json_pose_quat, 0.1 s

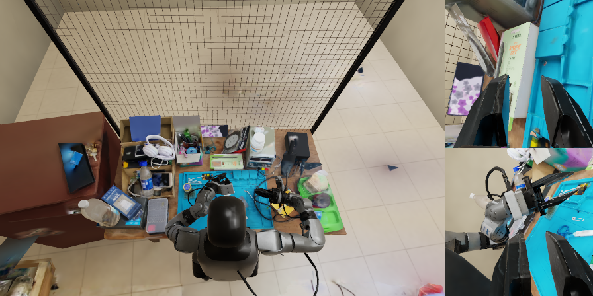R 228 -132 152, 24 97 -1, 55 -14 -82, 17. L 318 6 88, 73 -52 -45, -61 -19 -77, 26. Camera -120 36 1118, 50 -1 -86, 1 -100 2
{"right": {"position": [0.228, -0.132, 0.152], "rotation": [0.643, -0.698, -0.127, -0.290], "gripper": 0.017}, "left": {"position": [0.318, 0.006, 0.088], "rotation": [0.109, -0.575, 0.626, -0.515], "gripper": 0.026}}

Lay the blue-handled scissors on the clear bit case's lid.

{"right": {"rotation": [0.643, -0.698, -0.127, -0.289], "gripper": 0.018}, "left": {"position": [0.298, 0.009, 0.079], "rotation": [0.030, -0.636, 0.598, -0.486], "gripper": 0.025}}
